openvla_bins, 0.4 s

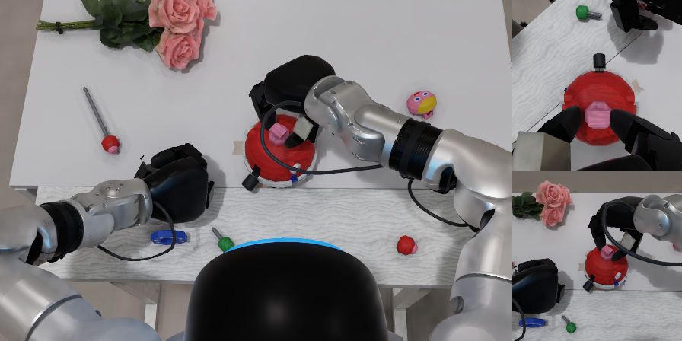R 34 -54 798, -16 58 80, -74 -61 29, 25, tips -9 61 127, -13 94 124, -48 36 55. L -124 7 858, -28 -28 92, 93 16 33, 36, tips 20 62 125, 19 105 130, 51 47 52. Camera 845, -6 -35 -93

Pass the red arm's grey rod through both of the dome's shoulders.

128 128 128 144 140 123 85 128 128 128 128 128 128 128 128 128 106 119 136 127 135 104 112 128 128 128 128 128 128 128 128 128
